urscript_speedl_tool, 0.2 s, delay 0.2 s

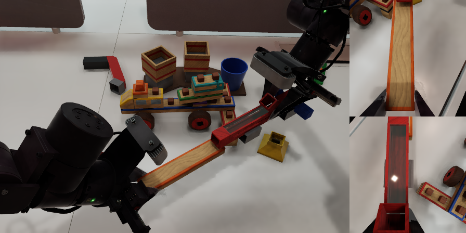R 185 393 383, -44 85 -30, -56 1 83, 24. L -36 420 239, 58 71 39, 56 0 -83, 31. Camera 533, 2 74 68, 100 -2 0

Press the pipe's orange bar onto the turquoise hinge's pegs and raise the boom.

speedl(in_tool([-0.002, 0.001, -0.001, 0.00, 0.00, 0.00]), a=5) # right
rq_move(255) # right
speedl(in_tool([0.000, 0.000, 0.000, 0.00, 0.00, 0.00]), a=5) # left
rq_move(255) # left
